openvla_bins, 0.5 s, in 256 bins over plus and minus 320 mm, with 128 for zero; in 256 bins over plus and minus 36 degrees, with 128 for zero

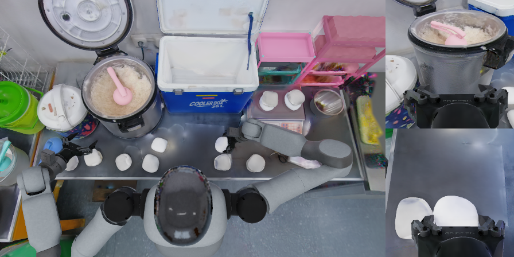R 172 93 1303, -36 30 88, 1 -94 33, 88. L -496 37 1064, 29 -53 80, 93 36 -9, 102. Camera 1308, 1 -33 -94

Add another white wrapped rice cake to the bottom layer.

128 132 139 128 128 128 211 128 128 128 128 128 128 255
